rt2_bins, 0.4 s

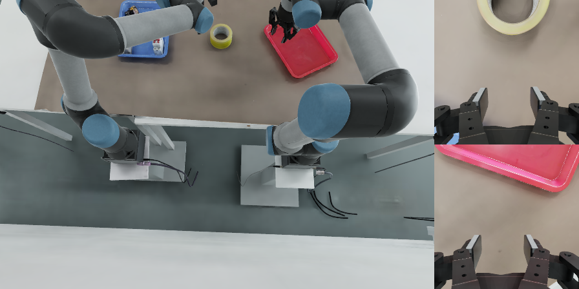R 417 -257 249, -3 2 -100, -69 -73 0, 46. L 525 87 154, -1 1 -100, -88 -48 0, 45. Camera -256 -14 1098, 24 -1 -97, 3 -100 1

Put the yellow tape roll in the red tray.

0 169 194 93 126 126 128 117 67 188 140 128 128 128 118
